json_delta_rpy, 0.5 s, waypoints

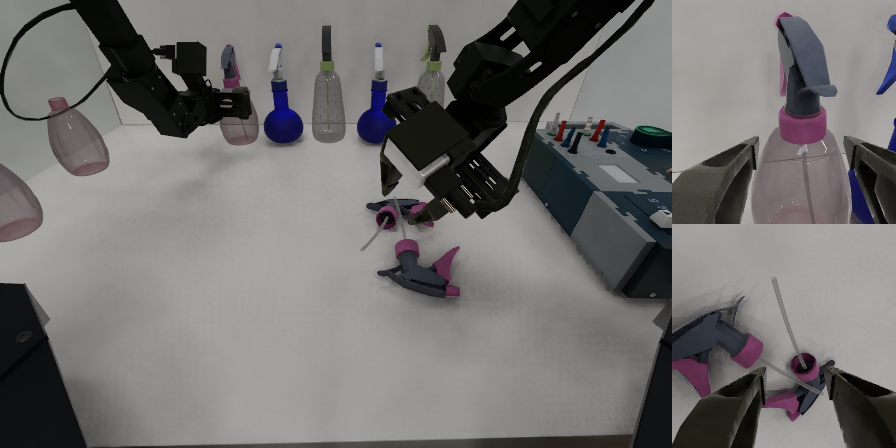R 221 -84 89, 33 34 -88, 65 59 47, 41. L 612 215 102, 98 -19 -7, -19 -98 2, 59. Camera -116 -8 310, 80 1 -60, 1 -100 -1

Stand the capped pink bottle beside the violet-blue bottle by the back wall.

{"right": {"position": {"x": -17.7, "y": -2.5, "z": -5.0}, "rotation": {"roll": -16.1, "pitch": -3.5, "yaw": 16.4}, "grip": 0.61}, "left": {"position": {"x": 5.9, "y": 8.2, "z": 0.8}, "rotation": {"roll": 0.6, "pitch": -0.8, "yaw": 0.7}, "grip": 0.29}}
